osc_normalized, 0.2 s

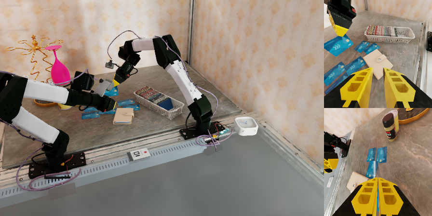R 390 3 102, -28 73 -62, 90 -2 -44, 0. L 190 55 113, 43 -74 -52, -86 -50 0, 21. Camera -795 183 694, 79 -29 -53, -35 -94 0

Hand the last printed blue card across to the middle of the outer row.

[0.019, 0.014, -0.051, -0.006, 0.033, -0.001, 1.00, 0.000, 0.002, -0.004, 0.011, 0.004, -0.013, 0.53]
